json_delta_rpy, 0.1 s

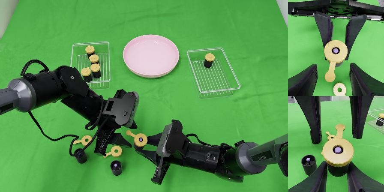R 274 -3 91, 30 89 -36, 95 -29 6, 27. L 284 24 129, -5 -58 -81, -98 20 -9, 43. Camera 9 -25 688, 57 4 -82, 6 -100 0

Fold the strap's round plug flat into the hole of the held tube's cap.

{"right": {"grip": 0.13}, "left": {"position": {"x": 1.4, "y": 5.2, "z": -2.6}, "grip": 0.30}}
